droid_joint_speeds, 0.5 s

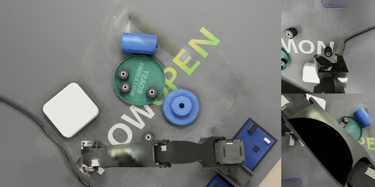R joints -44 45 -43 84 -220, 139 130 38, 5 5 -100, -7 100 4, 35. Camera 67 103 714, 12 -14 -98, -76 -65 0

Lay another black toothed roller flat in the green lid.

[0.05, -0.05, 0.16, -0.14, 0.00, 0.80]
